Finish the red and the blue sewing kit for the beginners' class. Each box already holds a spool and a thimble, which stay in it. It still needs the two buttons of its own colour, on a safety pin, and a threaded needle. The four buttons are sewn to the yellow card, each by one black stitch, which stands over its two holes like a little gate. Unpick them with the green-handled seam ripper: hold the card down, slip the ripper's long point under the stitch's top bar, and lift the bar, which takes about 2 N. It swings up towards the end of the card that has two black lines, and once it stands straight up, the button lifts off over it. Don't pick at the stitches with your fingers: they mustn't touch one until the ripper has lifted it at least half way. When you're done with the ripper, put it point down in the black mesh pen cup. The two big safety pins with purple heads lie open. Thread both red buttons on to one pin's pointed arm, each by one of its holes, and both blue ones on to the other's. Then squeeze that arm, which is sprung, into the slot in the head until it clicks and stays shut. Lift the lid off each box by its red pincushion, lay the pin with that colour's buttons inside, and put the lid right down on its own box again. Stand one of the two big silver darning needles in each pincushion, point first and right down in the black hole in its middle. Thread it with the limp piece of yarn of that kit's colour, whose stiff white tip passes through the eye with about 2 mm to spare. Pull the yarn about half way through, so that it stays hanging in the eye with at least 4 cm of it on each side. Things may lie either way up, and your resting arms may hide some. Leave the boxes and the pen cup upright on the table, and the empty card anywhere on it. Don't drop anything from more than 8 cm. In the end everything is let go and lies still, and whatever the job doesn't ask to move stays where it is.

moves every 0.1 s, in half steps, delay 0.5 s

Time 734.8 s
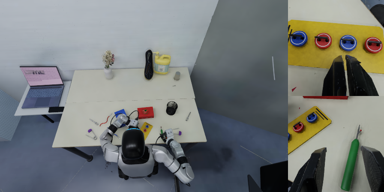C558 R530786349459554574591516538037e554745272 L485796355570563465456499410004e428761332

R500520489482520491500e513498521 L506490507
R504522491480522490500e515502526 L504486510
R501522492482520491500 L504486512
R499516491487514495500 L503490510
R497514486490506498500 L501494507e499488508
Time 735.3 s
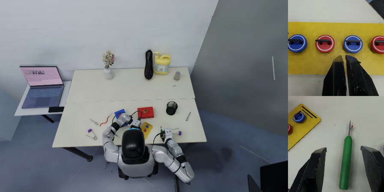C558 R531788350473562574596513524037e555746274 L488799356565565461450498413004e432759336

R498508488494500500500 L500496504e500490506
R497506490
R499504493
R500504494
R500504494
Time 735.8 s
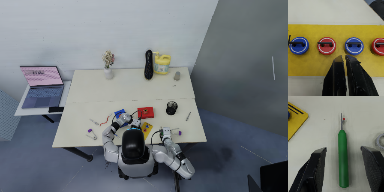C558 R531790350487569571599508510037e557748278 L488797356566565461450499413004e432758337

R500502496
hold
hold
hold
hold
